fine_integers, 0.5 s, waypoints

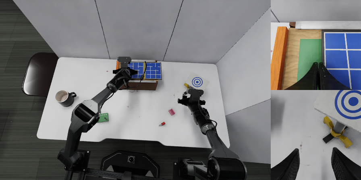R 379 -304 147, 71 1 -71, 0 -100 -1, 43. L 530 73 142, 61 3 -79, 5 -100 0, 0. Camera 52 -18 996, 37 3 -93, 7 -100 0
37868,-30419,14663,-28964,0,-12018,4344,52962,7311,14186,-29539,-752,-10107,0

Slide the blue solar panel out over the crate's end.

37869,-30425,14651,-28954,15,-12018,4432,52877,3986,13857,-29638,-705,-9999,0
